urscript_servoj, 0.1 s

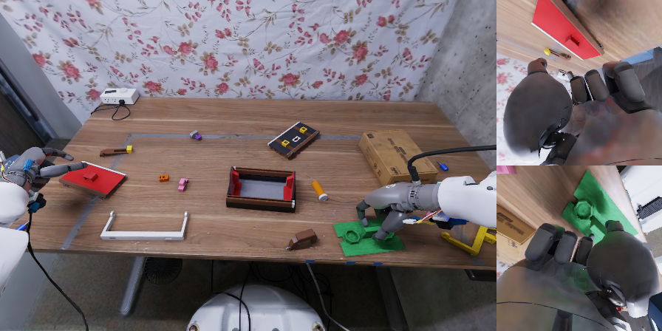R joints -90 -66 10 -124 -32 2 40, 363 -285 34, -21 -3 -98, -97 -11 21, 34, tips -41 -139 236, -41 -183 237, -13 -139 139, 5 -143 129, 24 -149 124. L joints 75 21 -25 -110 33 23 -15, 517 512 113, 56 -34 -76, 45 89 -7, 52, tips -61 137 227, -61 199 227, -25 148 130, -6 153 123, 13 163 111. Camera 39 18 617, 69 2 -73, 1 -100 -1
servoj([-1.5633, -1.1540, 0.1772, -2.1656, -0.5520, 0.0326, 0.7056]) # right
rq_move(163) # right
set_thumb([-0.041, -0.139, 0.236]) # right
set_index([-0.041, -0.183, 0.237]) # right
set_middle([-0.013, -0.139, 0.139]) # right
set_ring([0.005, -0.143, 0.129]) # right
set_little([0.024, -0.149, 0.124]) # right
servoj([1.3043, 0.3635, -0.4360, -1.9264, 0.5821, 0.3981, -0.2607]) # left
rq_move(116) # left
set_thumb([-0.061, 0.137, 0.227]) # left
set_index([-0.061, 0.199, 0.227]) # left
set_middle([-0.025, 0.148, 0.130]) # left
set_ring([-0.006, 0.153, 0.123]) # left
set_little([0.013, 0.163, 0.111]) # left

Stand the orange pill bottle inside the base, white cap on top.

rq_move(156) # right
set_index([-0.040, -0.182, 0.236]) # right
servoj([1.2860, 0.3574, -0.4362, -1.8501, 0.5756, 0.3647, -0.2257]) # left
rq_move(107) # left
